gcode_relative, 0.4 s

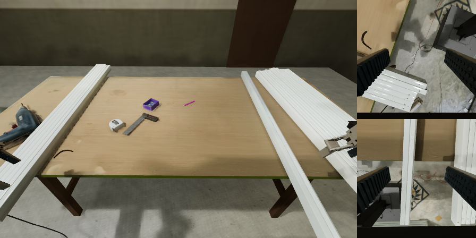R 493 -476 179, 26 0 -97, 0 -100 0, 76. L 442 464 159, 12 -32 -94, -94 -34 0, 76. Base. Camera 169 -2 586, 77 0 -64, 0 -100 0

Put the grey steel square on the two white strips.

M100 (base) 20.3 -1.0 0.0
